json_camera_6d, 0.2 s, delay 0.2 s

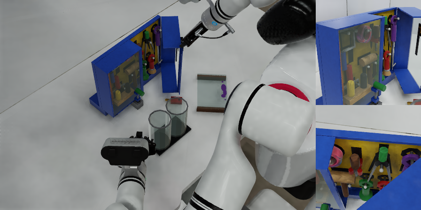R 75 -178 1172, -43 27 86, 58 -65 49, 0. L -48 80 1067, 3 -47 88, 100 3 -2, 0. Camera 1050, 0 -60 -80
{"right": {"position": [0.075, -0.178, 1.172], "rotation": [-0.689, -0.714, -0.121, 0.584, -0.646, 0.491], "gripper": 0.000}, "left": {"position": [-0.048, 0.080, 1.067], "rotation": [0.018, -0.884, -0.467, 0.999, 0.032, -0.023], "gripper": 0.000}}

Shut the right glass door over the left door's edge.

{"right": {"position": [0.014, -0.163, 1.158], "rotation": [-0.696, -0.696, -0.176, 0.537, -0.667, 0.516], "gripper": 0.000}, "left": {"position": [-0.048, 0.080, 1.067], "rotation": [0.017, -0.884, -0.468, 0.999, 0.031, -0.023], "gripper": 0.000}}
